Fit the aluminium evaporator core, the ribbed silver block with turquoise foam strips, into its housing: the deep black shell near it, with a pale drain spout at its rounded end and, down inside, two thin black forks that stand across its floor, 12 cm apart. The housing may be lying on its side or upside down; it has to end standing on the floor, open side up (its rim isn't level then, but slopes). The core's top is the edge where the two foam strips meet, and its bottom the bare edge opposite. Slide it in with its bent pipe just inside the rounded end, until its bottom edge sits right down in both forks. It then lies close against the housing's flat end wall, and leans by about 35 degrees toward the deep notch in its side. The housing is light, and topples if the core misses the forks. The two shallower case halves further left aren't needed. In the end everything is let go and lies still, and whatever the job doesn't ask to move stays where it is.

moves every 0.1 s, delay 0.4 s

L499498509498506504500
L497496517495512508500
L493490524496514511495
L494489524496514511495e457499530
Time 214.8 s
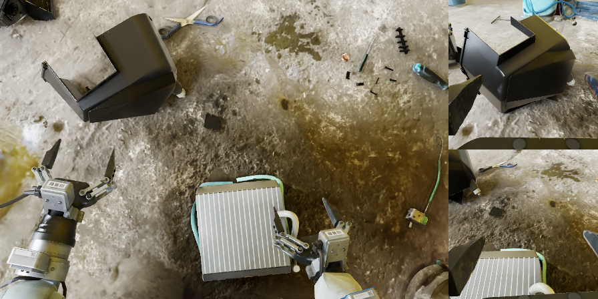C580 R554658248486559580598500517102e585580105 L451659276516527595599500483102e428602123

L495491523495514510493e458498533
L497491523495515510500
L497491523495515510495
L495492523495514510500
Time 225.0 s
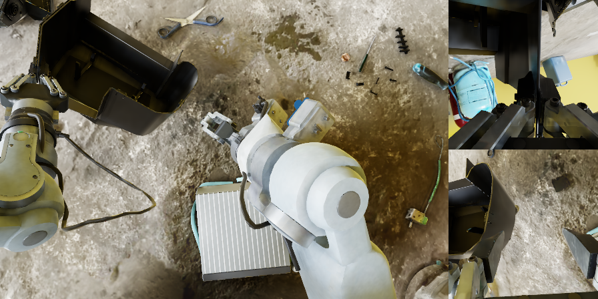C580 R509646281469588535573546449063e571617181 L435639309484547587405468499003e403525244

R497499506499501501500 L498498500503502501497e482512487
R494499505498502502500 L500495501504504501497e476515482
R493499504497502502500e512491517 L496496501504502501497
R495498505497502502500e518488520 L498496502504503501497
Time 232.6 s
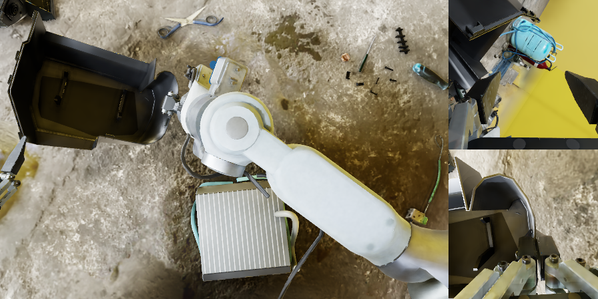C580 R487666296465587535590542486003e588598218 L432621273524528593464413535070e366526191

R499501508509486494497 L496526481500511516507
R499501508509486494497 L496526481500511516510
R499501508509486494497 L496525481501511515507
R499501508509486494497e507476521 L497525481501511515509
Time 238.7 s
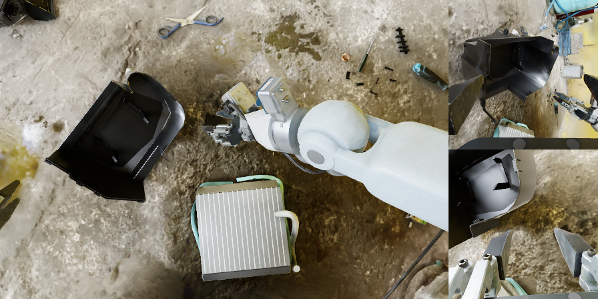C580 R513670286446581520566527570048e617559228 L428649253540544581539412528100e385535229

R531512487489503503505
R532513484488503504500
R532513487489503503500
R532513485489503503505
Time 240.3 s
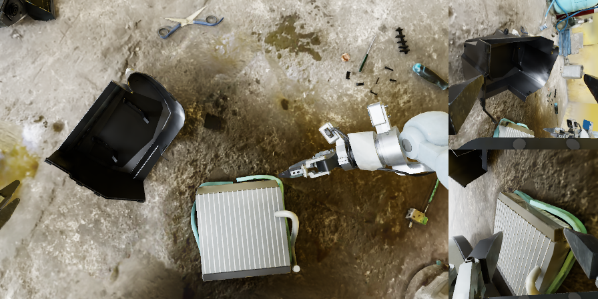C580 R558685260427565479559576528068e618564223 L428649253540544581539412528100e385535229

R501517495
R494512496
R493509497
R495507499
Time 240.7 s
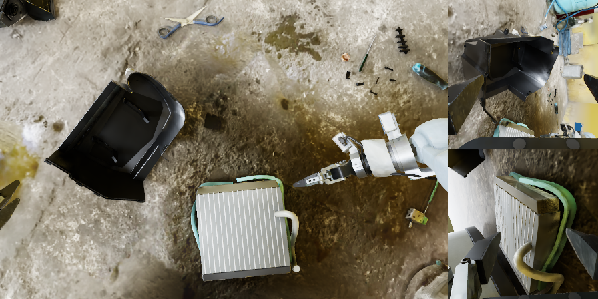C580 R565691255424559474557581516072e612572225 L428649253540544581539412528100e385535229

R495506499
R495506500
R495506500e492503505
R495506499e492503505
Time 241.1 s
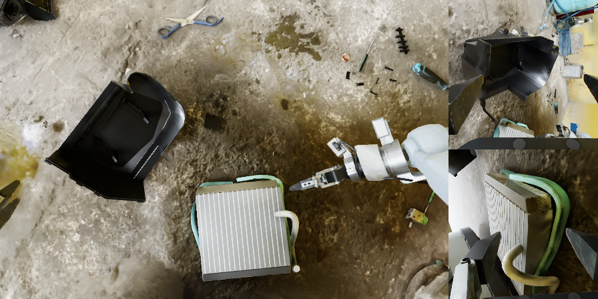C580 R563695253424559473557581515072e610575225 L428649253540544581539412528100e385535229

R500505497
hold
hold
hold
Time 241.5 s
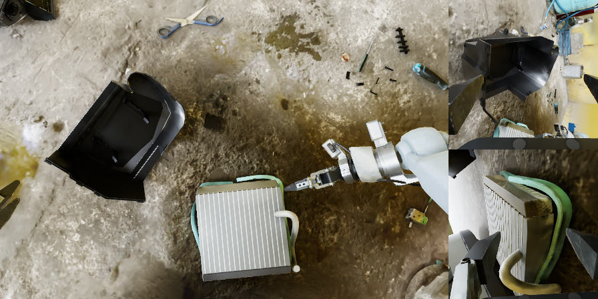C580 R561697252423559474557581515072e608576225 L428649253540544581539412528100e385535229

hold
R491506494
R484513488501500500500
R479514485
R481511488501500501500
R488506494
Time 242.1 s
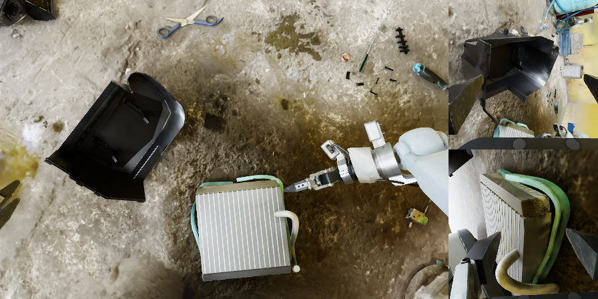C580 R561699252424560474558580516072e607577226 L428649253540544581539412528100e385535229

R490505495
R490506498
R489505497
R491503498
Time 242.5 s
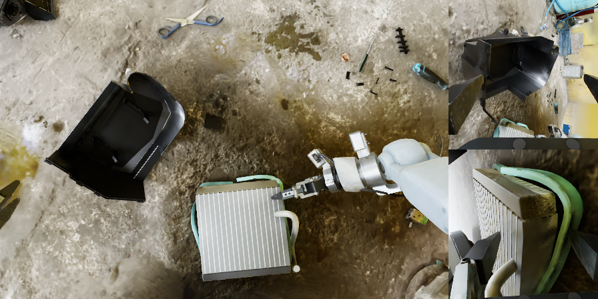C580 R554704247424560475557580517072e607579225 L428649253540544581539412528100e385535229

R493502499
R492502499
R492502498
R492501498
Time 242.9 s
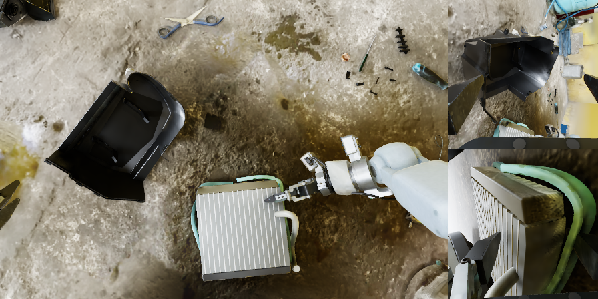C580 R551706246424560475557580517072e606580224 L428649253540544581539412528100e385535229

R493500499e497497505
R495500500e497497505
hold
hold
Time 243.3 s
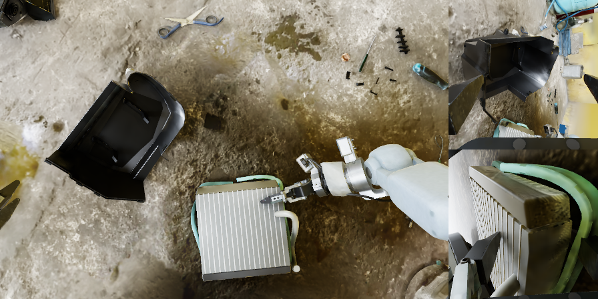C580 R548707245424560475557580517072e605581225 L428649253540544581539412528100e385535229

hold
hold
hold
hold
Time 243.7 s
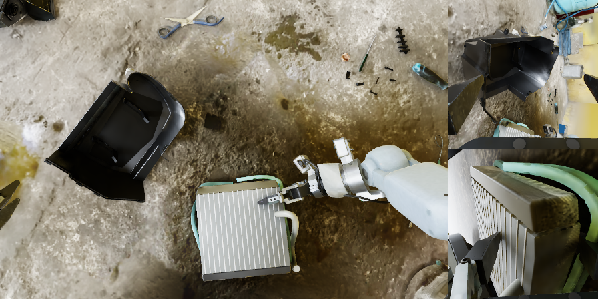C580 R547707245424560475557580517072e605580225 L428649253540544581539412528100e385535229

hold
R500492501499500500489
R501485501498501500489
R498479501497501501486
R495477502497501502489
R492476502497501503488
R491477501496502503490
R489478500496502503489
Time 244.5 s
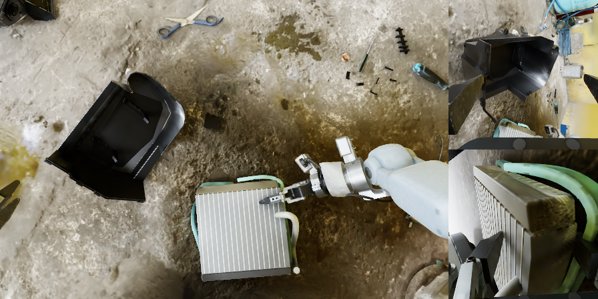C580 R548703245424560474558580515063e607576226 L428649253540544581539412528100e385535229

R488477499497501502492
R486477499497501503486e505483507
R484476499497502503487e502484508
R490486497498500502460
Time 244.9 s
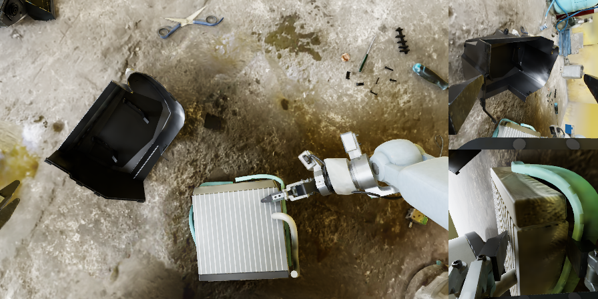C580 R546695245422557473556582510053e611571227 L428649253540544581539412528100e385535229

R494493497499500502460
R497497498499500501460
R497498498499500501460
R497498498499500501460
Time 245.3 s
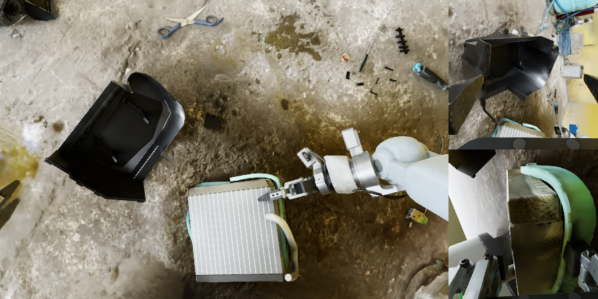C580 R542688246421555473555583507046e613566228 L428649253540544581539412528100e385535229

R497498498
R497498498
R498498499
R498499499
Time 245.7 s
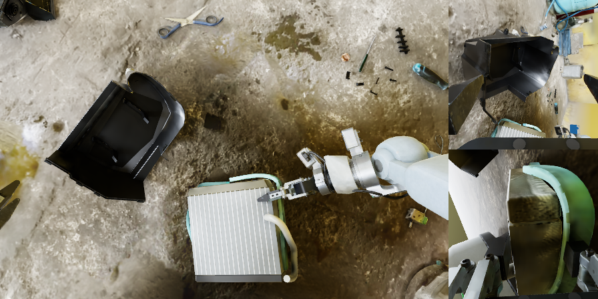C580 R542687245420554473555583506046e613565228 L428649253540544581539412528100e385535229

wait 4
R501489497507497504490
R502478493514494508490
R506474493516494510490
R508477497517494509490
R510480500517495508490
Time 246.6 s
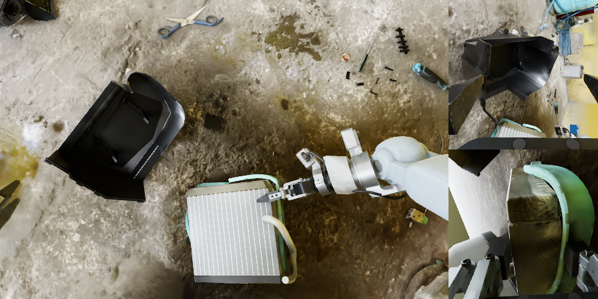C580 R541686245420553473552585510045e615564227 L428649253540544581539412528100e385535229

R511482501517495508490
R512483501517495508490
R511483502517494507490
R511484503516494507490
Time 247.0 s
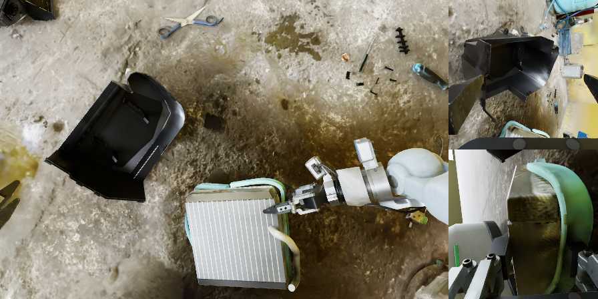C580 R543677240415548477539585535044e621559223 L428649253540544581539412528100e385535229

R511485503516494507490
R510487501516494506490e510497486
R509488499515494506490e510498486
R507489498515494506490
